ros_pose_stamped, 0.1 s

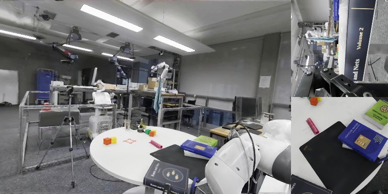R 467 369 21, 52 -85 -4, -3 3 -100, 87. Camera 68 939 549, 73 -67 -7, -67 -74 8
pose: {position: {x: 0.4668, y: 0.3691, z: 0.0211}, orientation: {x: -0.199, y: 0.694, z: -0.667, w: 0.184}}
gripper: {position: 0.0873}

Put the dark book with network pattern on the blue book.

pose: {position: {x: 0.4676, y: 0.3816, z: 0.0200}, orientation: {x: -0.208, y: 0.676, z: -0.677, w: 0.205}}
gripper: {position: 0.0876}
